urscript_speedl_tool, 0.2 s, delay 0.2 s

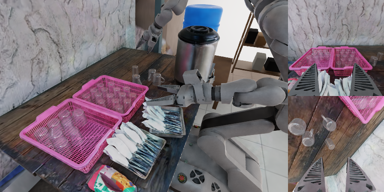R -12 418 1115, -40 80 45, -91 -40 -12, 82. L 46 412 556, -86 32 40, 43 1 90, 119. Camera 681, 0 60 80, 100 0 0

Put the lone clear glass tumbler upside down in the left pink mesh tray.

speedl(in_tool([0.039, 0.015, 0.213, 0.27, -0.20, -0.59]), a=5) # right
rq_move(82) # right
speedl(in_tool([0.000, 0.000, 0.000, 0.00, 0.00, 0.00]), a=5) # left
rq_move(2) # left
